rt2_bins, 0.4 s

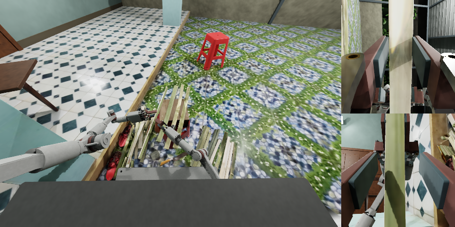R 531 63 467, 74 63 -20, -5 -25 -97, 45. L 612 86 461, 3 -97 25, 6 25 97, 25. Base. Camera 117 0 1094, 61 -2 -79, -2 -100 2

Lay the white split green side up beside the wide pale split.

0 130 133 127 127 128 128 105 127 128 127 129 128 128 230 128 128 128
